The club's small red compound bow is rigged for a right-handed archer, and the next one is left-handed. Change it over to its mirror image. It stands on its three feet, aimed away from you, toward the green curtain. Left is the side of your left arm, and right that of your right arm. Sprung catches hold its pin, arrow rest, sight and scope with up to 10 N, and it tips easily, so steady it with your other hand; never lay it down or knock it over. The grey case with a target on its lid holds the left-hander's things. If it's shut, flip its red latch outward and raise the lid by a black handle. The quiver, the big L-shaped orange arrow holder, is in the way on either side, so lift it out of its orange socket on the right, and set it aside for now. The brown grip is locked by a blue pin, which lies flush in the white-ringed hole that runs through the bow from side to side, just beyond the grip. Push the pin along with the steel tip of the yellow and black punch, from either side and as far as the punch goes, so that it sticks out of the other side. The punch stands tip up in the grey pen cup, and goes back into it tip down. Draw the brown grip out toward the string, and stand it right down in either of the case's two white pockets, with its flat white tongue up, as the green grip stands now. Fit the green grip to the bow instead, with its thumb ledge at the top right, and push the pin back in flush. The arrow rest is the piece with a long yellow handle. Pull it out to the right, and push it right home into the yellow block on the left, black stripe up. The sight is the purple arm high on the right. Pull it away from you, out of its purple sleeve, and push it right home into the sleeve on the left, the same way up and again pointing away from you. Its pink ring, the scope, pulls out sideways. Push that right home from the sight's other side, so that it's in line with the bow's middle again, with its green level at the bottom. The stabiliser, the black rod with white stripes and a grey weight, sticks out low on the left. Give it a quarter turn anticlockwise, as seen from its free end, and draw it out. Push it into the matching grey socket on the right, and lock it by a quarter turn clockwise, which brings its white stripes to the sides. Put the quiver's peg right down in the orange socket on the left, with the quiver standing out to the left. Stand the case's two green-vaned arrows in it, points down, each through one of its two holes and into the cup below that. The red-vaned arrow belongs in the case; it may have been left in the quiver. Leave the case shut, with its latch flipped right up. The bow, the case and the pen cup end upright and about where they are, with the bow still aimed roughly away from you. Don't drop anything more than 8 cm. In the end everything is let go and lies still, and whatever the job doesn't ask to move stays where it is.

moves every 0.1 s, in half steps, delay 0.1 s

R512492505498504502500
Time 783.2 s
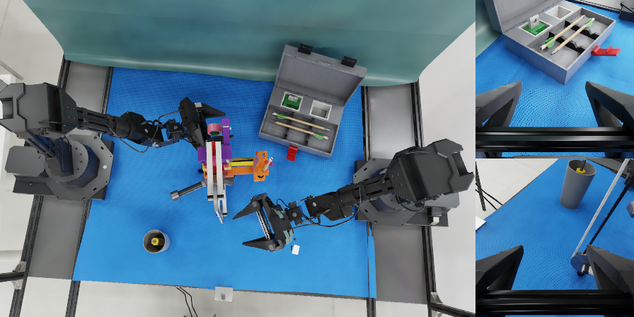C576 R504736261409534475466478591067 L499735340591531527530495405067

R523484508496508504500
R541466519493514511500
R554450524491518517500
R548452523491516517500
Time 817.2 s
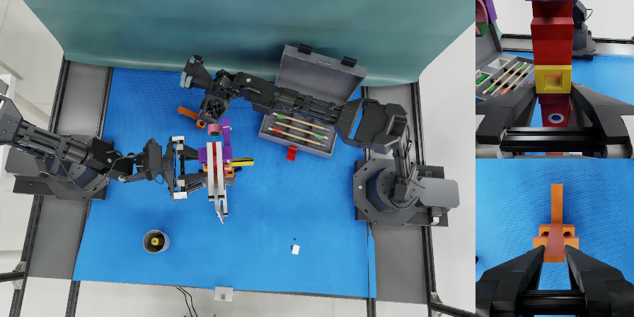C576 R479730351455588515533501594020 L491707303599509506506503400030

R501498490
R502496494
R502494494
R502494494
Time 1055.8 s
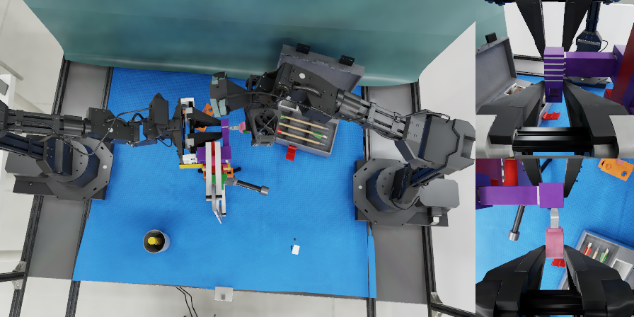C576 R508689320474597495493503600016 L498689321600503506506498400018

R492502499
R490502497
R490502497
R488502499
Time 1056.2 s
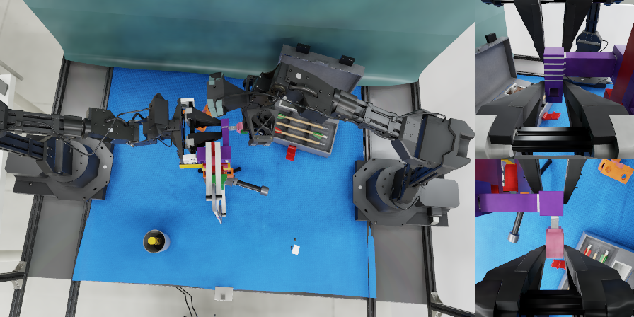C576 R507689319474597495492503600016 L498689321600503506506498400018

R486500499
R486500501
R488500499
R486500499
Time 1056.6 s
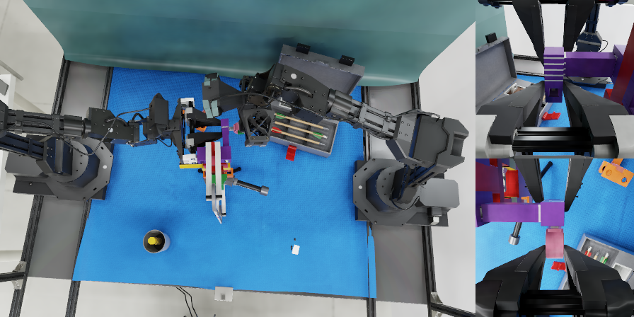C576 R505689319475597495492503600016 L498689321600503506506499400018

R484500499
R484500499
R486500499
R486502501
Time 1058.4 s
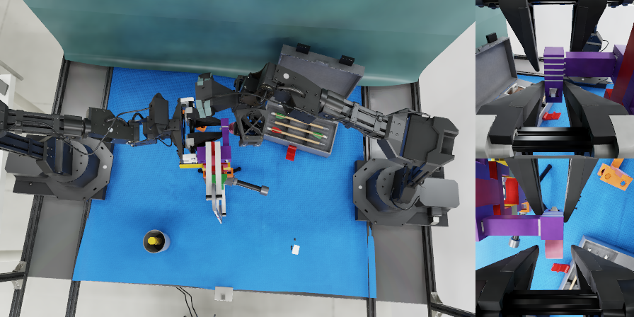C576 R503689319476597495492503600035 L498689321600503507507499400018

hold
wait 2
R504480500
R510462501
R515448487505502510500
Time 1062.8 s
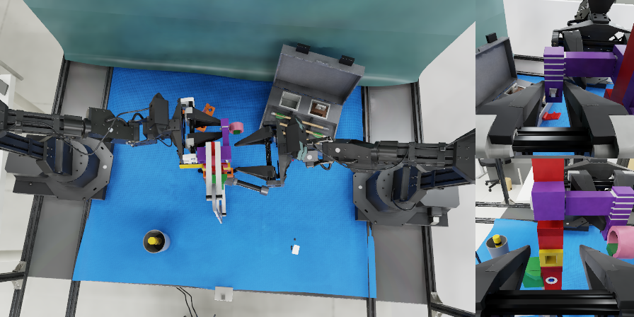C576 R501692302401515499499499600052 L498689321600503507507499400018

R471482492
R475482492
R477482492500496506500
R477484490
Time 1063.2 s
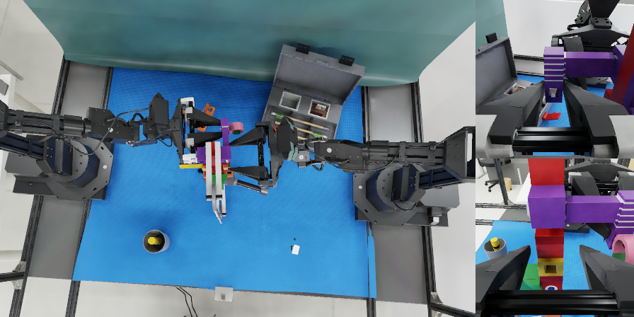C576 R497693302401515499499499600052 L498689321600503507507499400018

R477482492
R477480492
R483480489
R489480491
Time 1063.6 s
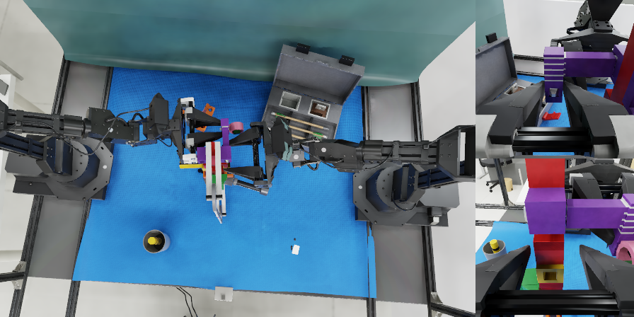C576 R495693302401515498498499600052 L498689321600503507507499400018

R491478491
R491478491
R493478490
R493480490
R496484494
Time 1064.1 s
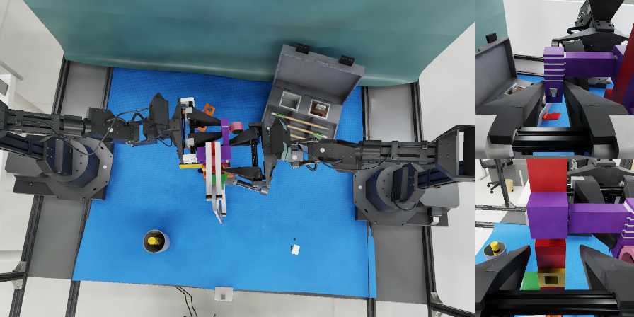C576 R494693302401514498498499600052 L498689321600503507507499400018

R498488496
R500492498
R500494498
R500496498
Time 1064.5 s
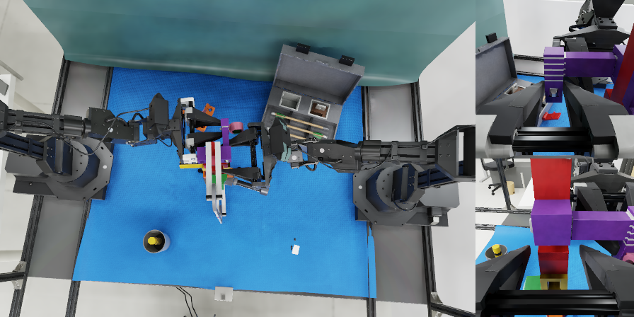C576 R493691301401513497497499600052 L498689321600503507507499400018

R500496502
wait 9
R500500500500502500460
R502500498500500500460
R502500500498500500462
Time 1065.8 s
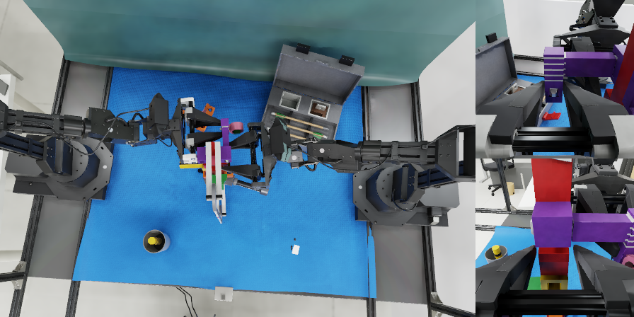C576 R493691301401512497497499600034 L498689321600503507507499400018

R500502500498500498471
R500500500500500498471
R502502500500500498471
hold
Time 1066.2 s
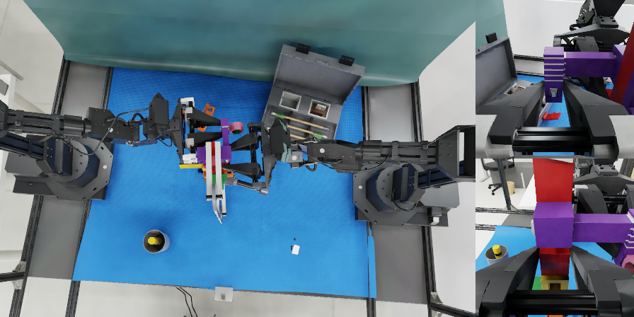C576 R493691301401513497497499600030 L498689321600503507507499400018

hold
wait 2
L501500508500502500490
L503500514502504500490
L503498520
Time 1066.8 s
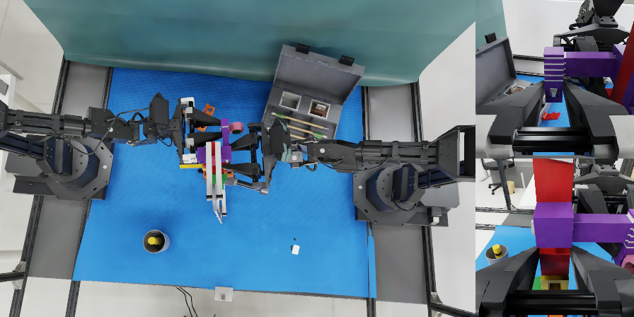C576 R493691301401513497497499600030 L498689321600503505505499400018

L502502526
L502502532
L503504536
L501506540496496502490
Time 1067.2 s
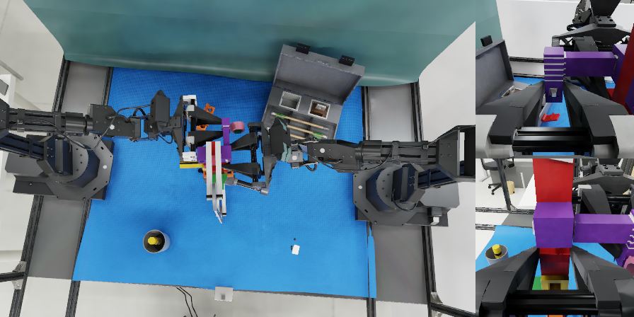C576 R493691301401513497497499600030 L499688321600503502502500400018

L501506544496494502490
L500504550498492502490
R500502494 L500506550498492502490
R500502496 L500506534
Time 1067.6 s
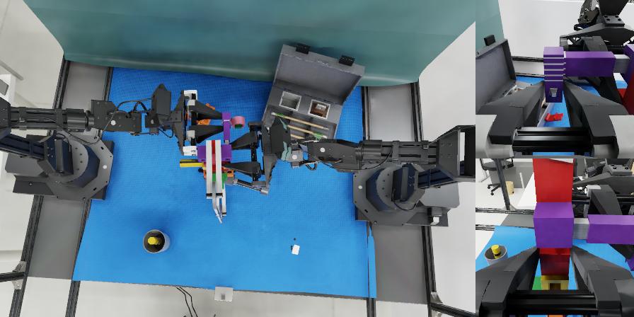C576 R493691302401513498498499600030 L499689325600503502502500400018

R500502496 L502504530
L504506526
L504506524
L502506530
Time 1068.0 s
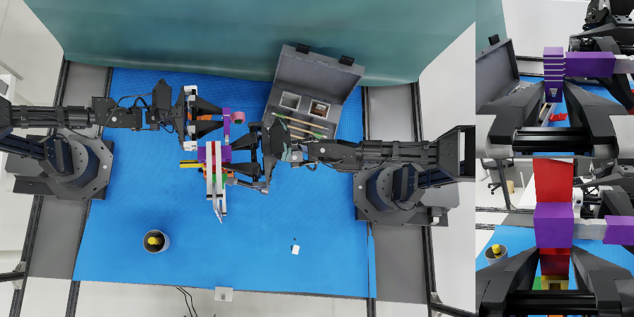C576 R493691301401513498497499600030 L499689328600503502502500400018

L500506534
L500506534498496502490
L500504524
L501504510
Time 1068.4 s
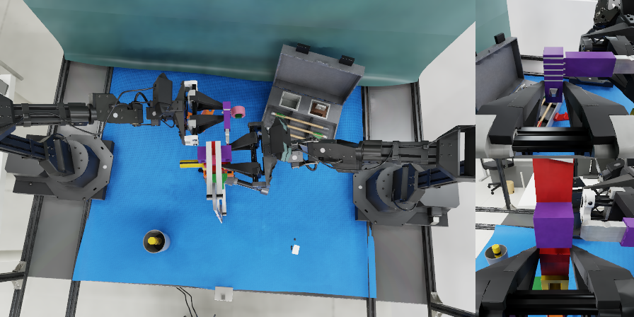C576 R493691301401513498497499600030 L499689332600504503503499400018

L502502506
L503502508
L500502506
L500502506
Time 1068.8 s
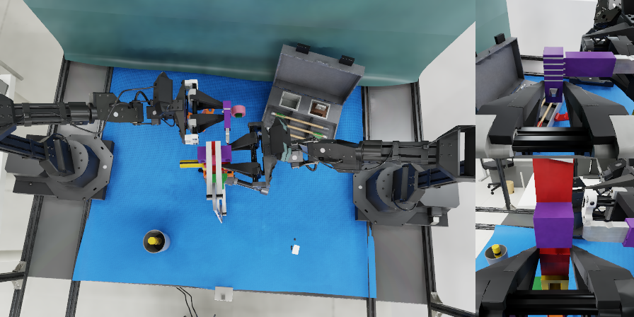C576 R493691301401513498497499600030 L499689332600504503503499400018

L500502504
L500502504
hold
hold
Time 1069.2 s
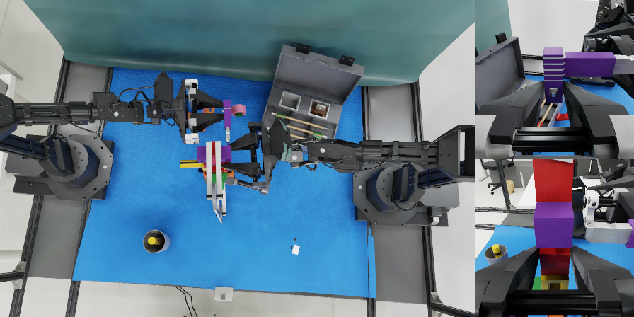C576 R493691301401513498497499600030 L499690332600504503503499400018

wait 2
R500500500500500502514 L496498500
R500500500500500502513 L492498501
R500502500498500500511 L484496501
R500506506 L478496500502498500490
R493506509 L474496500
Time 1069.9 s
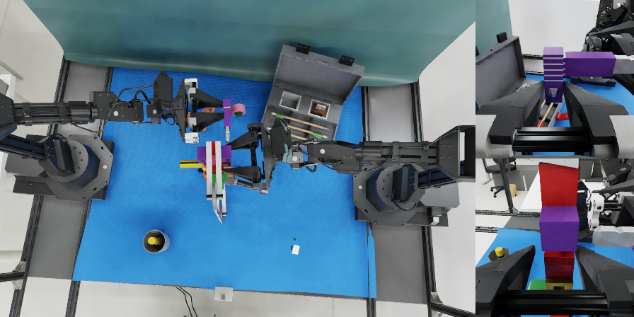C576 R493690300401512497496499600041 L499690333600504504504499400018

R484504507 L472496498504500500490
R472500504 L472498498
R462496507 L472496498504500500490
R464496503 L472496496
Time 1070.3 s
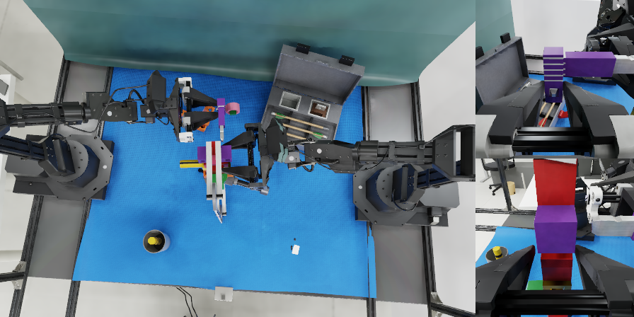C576 R491691301401513497497500600041 L496689333600504504504501400018

R468494500 L472498496504500500490
R480494499 L474500496
R488496501 L472500498504498500490
R492496503 L474500496
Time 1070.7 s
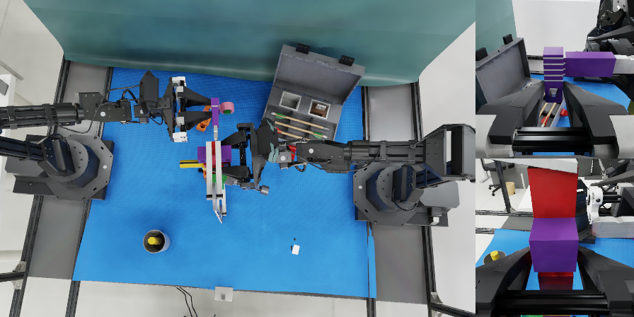C576 R487691301401513497497500600041 L492688333600503505505502400018

R494496502 L474500498
R494496504 L478502496
R494496502 L479502491
R496498502500502500460 L479506489
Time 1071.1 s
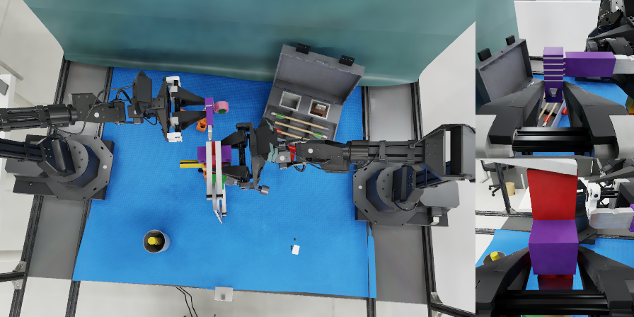C576 R486691301401513497497500600041 L489687333600502505505503400018

R498498502500502500460 L481508487
R500498500500502500471 L483506487
R500498500500500500471 L483506485
R500498500500500500471 L485506485
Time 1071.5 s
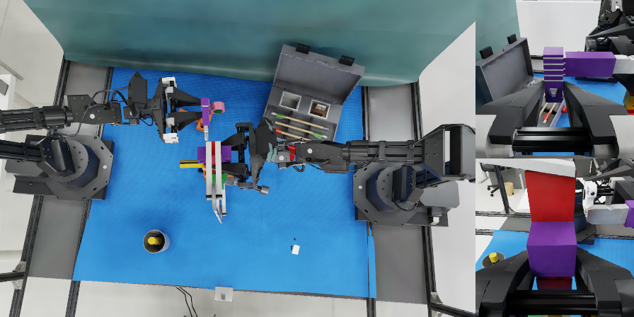C576 R486690301401513498498500600030 L487687333600502506506503400018

L487506485
L491506487
L493506486
L495508488
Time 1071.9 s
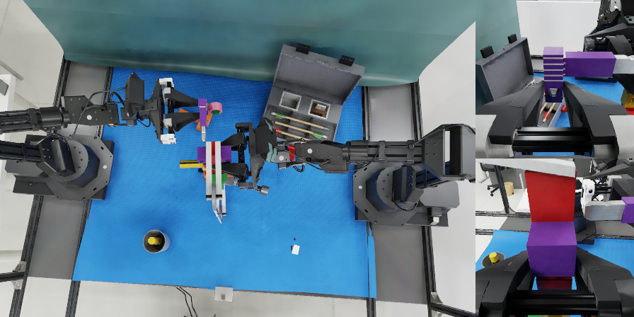C576 R486690301401513498498500600030 L486687332600502507507503400018

L495508488
L495508488
L495508488
L495506492
L498504494
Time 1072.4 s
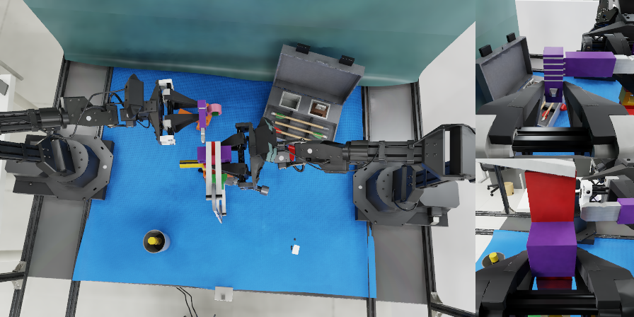C576 R486690301401513498498500600030 L485688332600503506506503400018

hold
hold
hold
hold
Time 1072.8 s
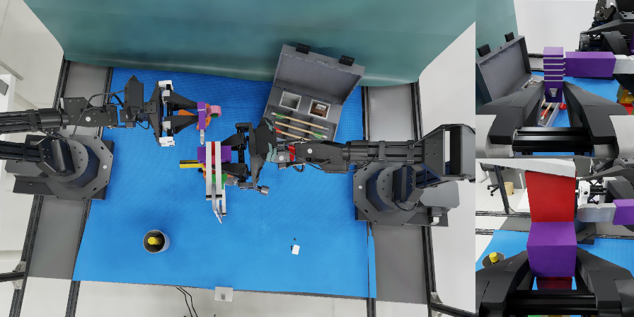C576 R486690301401513498498500600030 L485688331600503506506503400018

hold
L500500498
L500500494
L499500492502500500490
L497500492
L498500494
L500500494
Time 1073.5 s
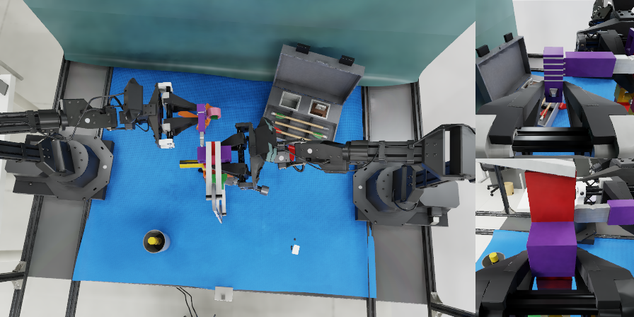C576 R486690301401513498498500600030 L485688330600503506505504400018

L502500494
L501500492
L499500492
L499498492
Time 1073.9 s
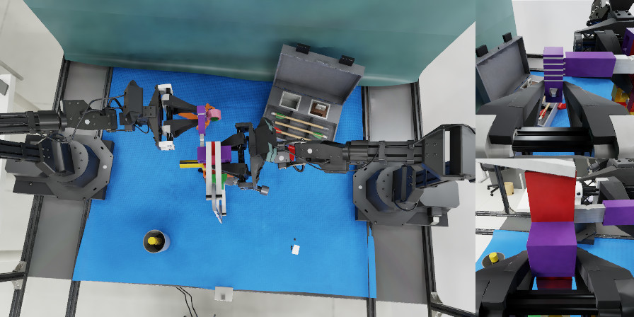C576 R486690301401513498498500600030 L485688328600503506505504400018

L499500488
L501498484
L501502484
L501502482
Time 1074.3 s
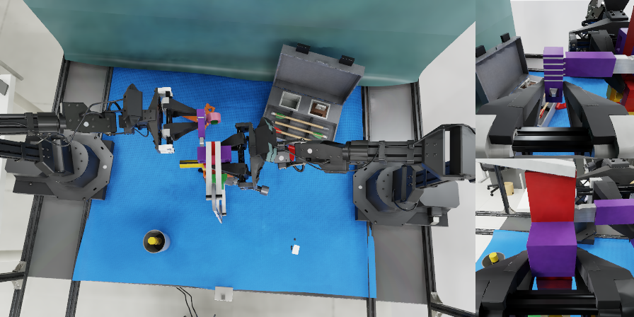C576 R486690301401513498498500600030 L485688326600503506506505400018

R500500506500502500490 L501500486
R501500512 L501498488500502500490
R501500518500504500490 L503498486500504500490
R501500520 L503496480500506498490
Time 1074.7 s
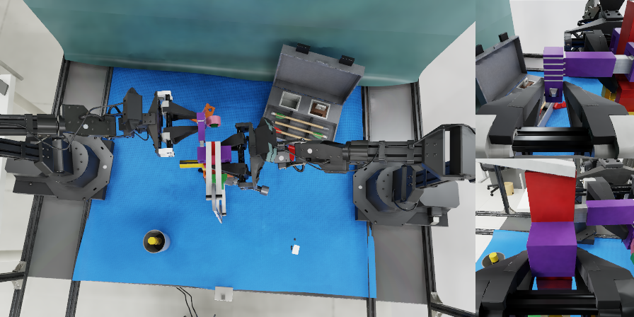C576 R486690301401513498498500600030 L485688325600503506506504400018

R502502526500506500490 L504496474500506498490
R502502532500508500490 L506494466502508498490
R503500536500510500490 L505494462502508498490
R503502540500510500490 L504494466500506498490
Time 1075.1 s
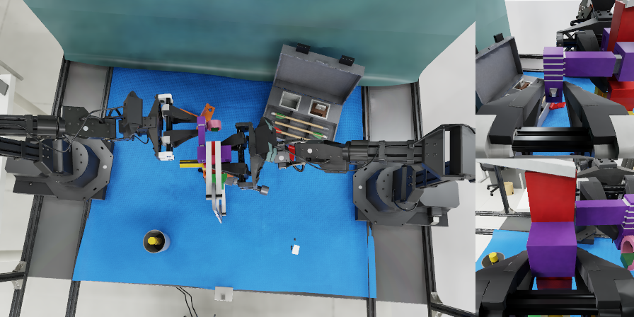C576 R486690301401513498498500600030 L485688322600503504504505400018

R503502544500510500490 L504494470500506498490
R504502550498512500490 L505492464502508498490
R503502548500512500490 L505490464502510496490
R503500548498512500490 L506490466502510496490
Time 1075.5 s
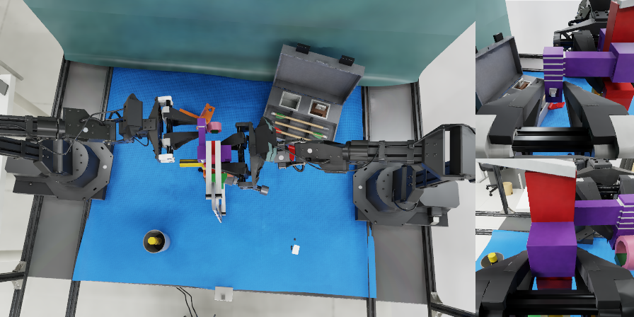C576 R486690301401513499499500600030 L485688321600503506505504400018

R503500540500510500490 L504492472502508498490
R502500532500506500490 L502494476502508498490
R502502526 L503494480502506498490
R501500520500504500490 L503496484
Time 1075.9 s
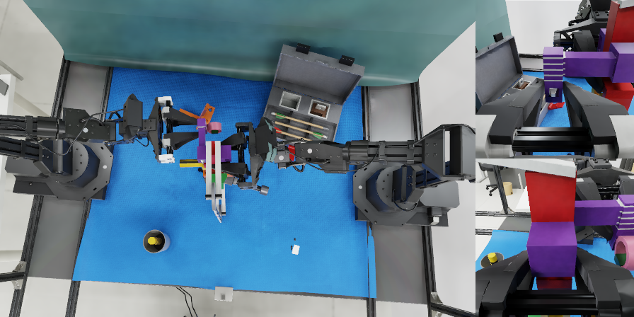C576 R486690301401513499498500600030 L485688321600503506506504400018

R501502516 L501496486502504498490
R501500510 L501498490
R500500506500502500490 L500496494500502500490
R500500502500500500490 L500498496
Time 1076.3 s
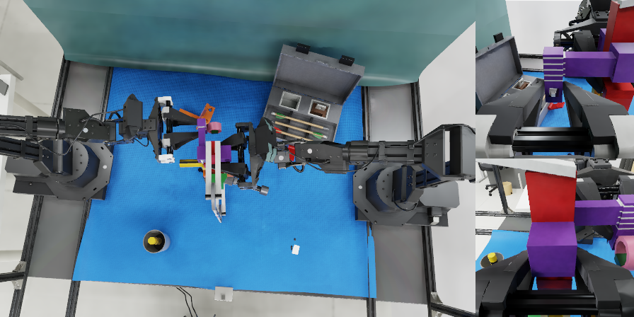C576 R486690301401513499499500600030 L485688321600503506505504400018

L500498496
L502498496
L502498496
L502498496
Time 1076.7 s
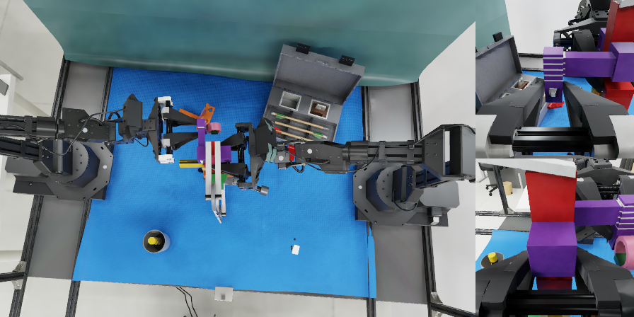C576 R486690301401514499499500600030 L485688321600503505505504400018

L502498496
L502498496
R500500504
R500500504
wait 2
L502498498502500500523
L502498498502500500523
L502498500500500500518
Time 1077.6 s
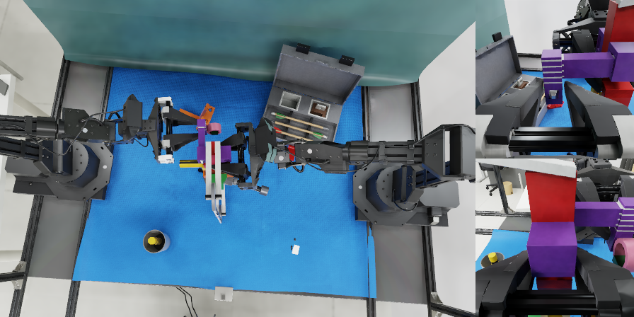C576 R486690301401514499498500600030 L485688320600503504504504400029

L501500508
L499500512
L499500510
L501498510
